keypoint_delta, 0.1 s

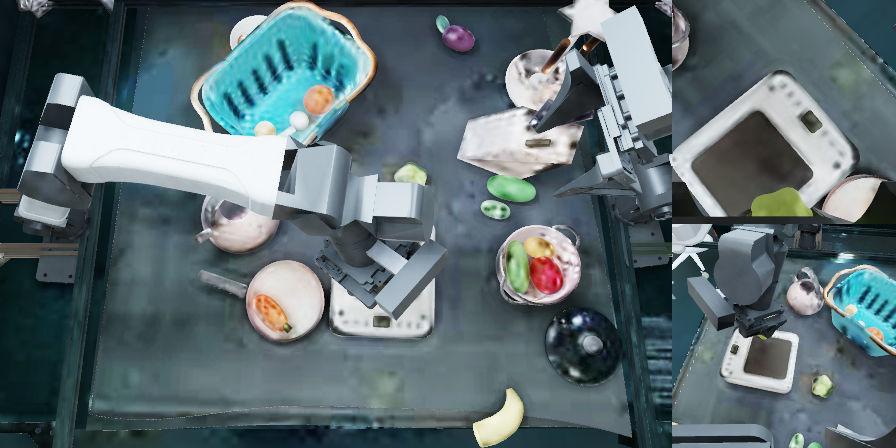R 237 506 212, -73 68 -11, -14 2 99, 74. L 28 688 137, 30 91 -27, -68 1 -73, 44. Camera 801, 0 96 27, 100 0 0

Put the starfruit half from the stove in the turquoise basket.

R500500500 L458453570528501536468501472
